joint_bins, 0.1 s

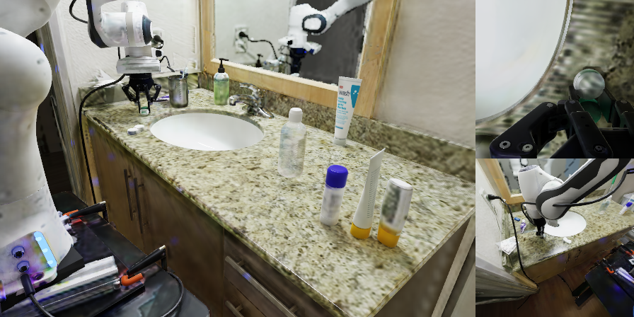R joints 15 43 28 -93 -25 128 0, 531 429 20, 1 0 -100, -80 60 0, 27. Camera -92 -580 377, 67 60 -43, 67 -74 2

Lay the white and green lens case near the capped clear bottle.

125 122 130 125 130 125 128 0
